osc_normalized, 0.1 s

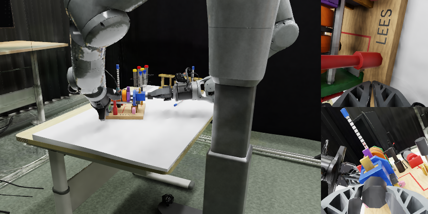R 337 -194 78, 89 46 -8, 35 -77 -53, 28. L 475 -69 26, 23 -65 -73, -46 58 -67, 0. Camera -139 736 389, 41 -85 -32, -90 -43 0

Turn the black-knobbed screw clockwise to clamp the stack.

[0.002, 0.001, 0.001, 0.253, 0.132, -0.028, 1.00, 0.000, 0.002, -0.002, 0.000, 0.000, 0.000, 1.00]
